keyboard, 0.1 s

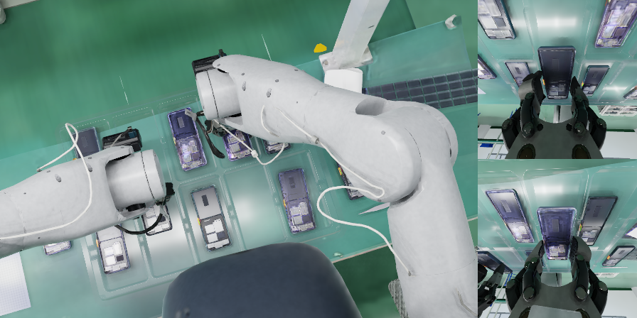R -10 1139 275, 0 100 0, 96 0 27, 50. L -169 1136 133, -2 100 0, 96 2 28, 50. Camera 1202, 0 98 18, 100 0 0

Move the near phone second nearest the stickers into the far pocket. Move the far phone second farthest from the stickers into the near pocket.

R> a1 f10 w3 x15 L> d3 f6 s12 x14
